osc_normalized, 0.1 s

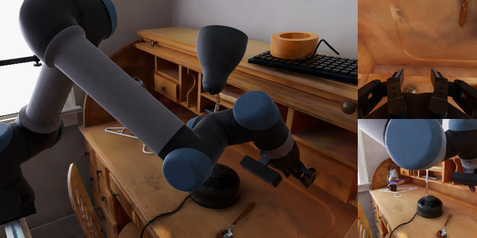R 638 -463 189, 63 2 -78, -5 100 -1, 46. Camera 68 -836 622, 48 78 -41, 85 -52 0

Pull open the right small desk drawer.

[-0.002, 0.001, -0.002, -0.004, 0.002, 0.001, -0.09]
